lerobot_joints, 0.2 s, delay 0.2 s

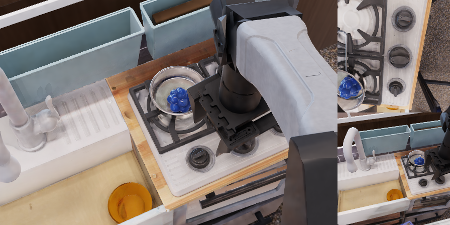R joints -18 93 67 -61 2 69, 275 -52 83, 3 -5 -100, -100 -5 -3, 61. Camera 35 139 725, 42 -21 -88, -45 -89 0
{"j1.pos": -18.0, "j2.pos": 93.2, "j3.pos": 66.9, "j4.pos": -61.0, "j5.pos": 1.8, "j6.pos": 69.3, "grip.pos": 82}

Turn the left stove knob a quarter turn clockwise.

{"j1.pos": -17.4, "j2.pos": 93.0, "j3.pos": 70.9, "j4.pos": -69.0, "j5.pos": -0.2, "j6.pos": 68.3, "grip.pos": 81}
